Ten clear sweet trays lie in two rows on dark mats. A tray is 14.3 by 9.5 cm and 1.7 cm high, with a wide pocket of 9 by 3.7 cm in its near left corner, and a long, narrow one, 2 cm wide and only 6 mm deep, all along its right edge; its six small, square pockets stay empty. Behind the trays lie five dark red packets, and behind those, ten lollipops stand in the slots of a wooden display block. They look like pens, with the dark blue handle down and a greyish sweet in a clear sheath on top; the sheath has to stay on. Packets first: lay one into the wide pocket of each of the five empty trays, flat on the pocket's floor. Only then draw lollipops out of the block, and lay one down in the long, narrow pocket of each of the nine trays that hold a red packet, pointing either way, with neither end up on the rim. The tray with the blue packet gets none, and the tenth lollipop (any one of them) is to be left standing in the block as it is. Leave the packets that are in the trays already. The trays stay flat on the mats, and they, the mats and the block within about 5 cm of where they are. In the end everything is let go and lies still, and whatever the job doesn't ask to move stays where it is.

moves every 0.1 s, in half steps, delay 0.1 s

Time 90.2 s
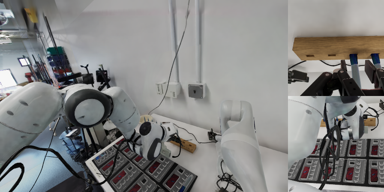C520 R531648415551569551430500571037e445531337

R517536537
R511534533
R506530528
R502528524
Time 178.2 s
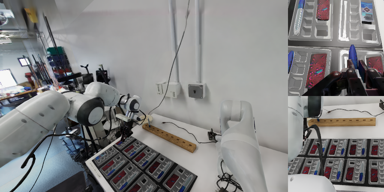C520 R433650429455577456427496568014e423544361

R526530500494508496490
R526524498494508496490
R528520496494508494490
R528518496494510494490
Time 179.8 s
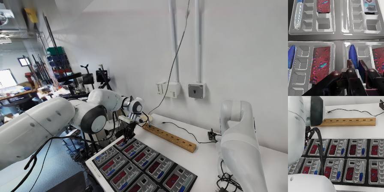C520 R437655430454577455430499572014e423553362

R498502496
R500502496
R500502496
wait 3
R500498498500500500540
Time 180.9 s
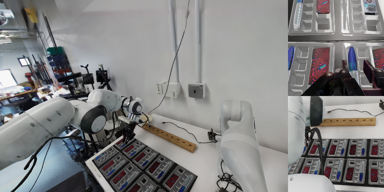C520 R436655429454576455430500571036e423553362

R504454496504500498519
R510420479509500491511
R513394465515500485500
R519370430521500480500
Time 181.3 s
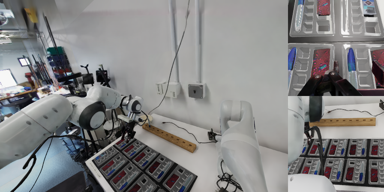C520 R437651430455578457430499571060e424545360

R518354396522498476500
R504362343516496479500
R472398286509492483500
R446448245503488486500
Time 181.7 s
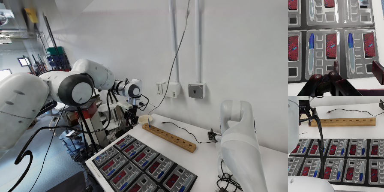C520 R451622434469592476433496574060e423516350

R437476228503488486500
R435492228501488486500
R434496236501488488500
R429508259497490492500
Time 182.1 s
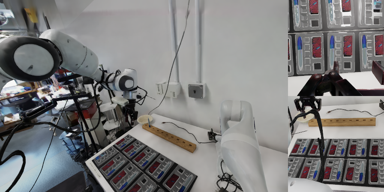C520 R456607416481597486432497573060e414492332

R430518295498490494500
R450518371502490494500
R478500446506490494500
R491488489508490495500
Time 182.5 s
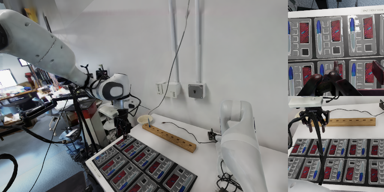C520 R448610387483597483432501573060e402480317

R499488510506490498500
R503492516506490498500
R505494518506490498500
R503494516504492498500
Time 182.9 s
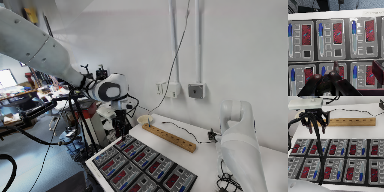C520 R448609385484597484431501572060e399478315

R501494512502494500500
R499496508
R500496506
R504498502
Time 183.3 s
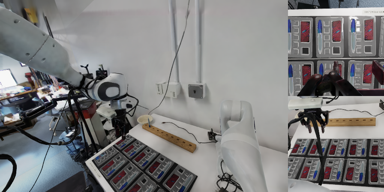C520 R447608387485598485429500570060e399478315

R506498502
R504500500
R502500500
hold
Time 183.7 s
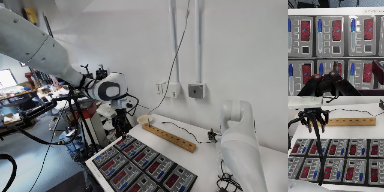C520 R448608387485598485429500570060e399478315

hold
hold
hold
hold
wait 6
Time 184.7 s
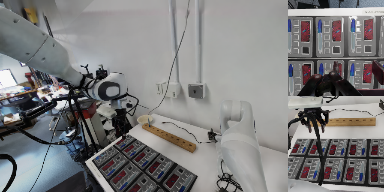C520 R448608387485598485429500570060e399478315

hold
hold
hold
hold
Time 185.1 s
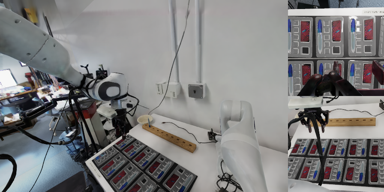C520 R448608387485598485429500570060e399478315

done
